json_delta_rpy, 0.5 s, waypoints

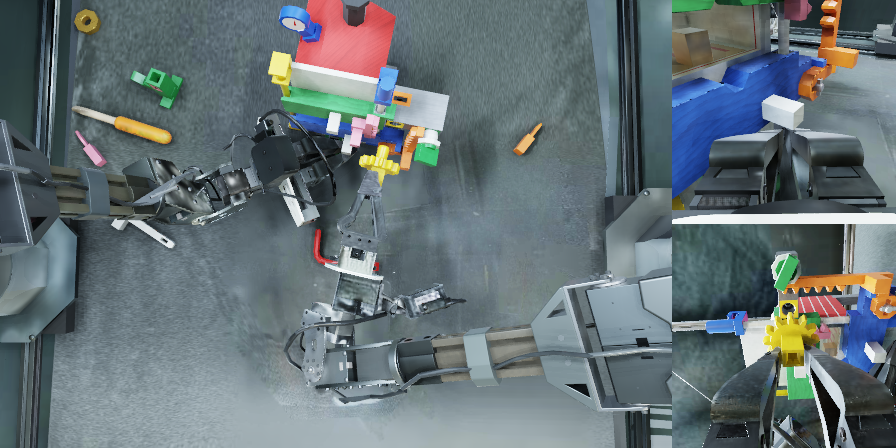R 94 -39 160, 97 -26 1, 2 2 -100, 15. L 161 -12 40, 36 -91 -22, -93 -37 0, 0. Camera 2 -2 719, 8 1 -100, -1 -100 -1

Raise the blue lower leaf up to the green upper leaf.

{"right": {"position": {"x": -0.1, "y": 0.1, "z": -0.1}, "grip": 0.00}, "left": {"position": {"x": 0.2, "y": 0.0, "z": -3.4}, "rotation": {"roll": -0.2, "pitch": -0.1, "yaw": 0.0}}}
